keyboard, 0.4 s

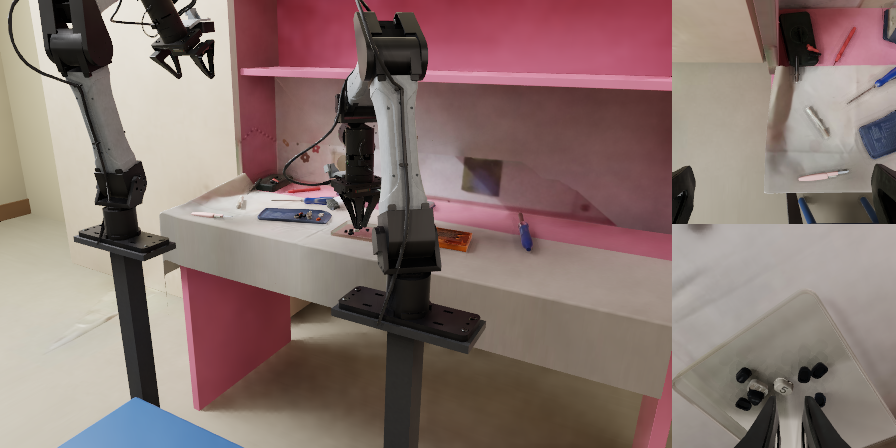R 49 347 1065, 1 100 -2, 87 0 49, 16. L -326 59 1281, 27 86 43, 86 -2 -50, 98. Camera 373, 0 31 95, 100 0 0

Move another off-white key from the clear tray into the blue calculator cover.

R> f10 s1 x2
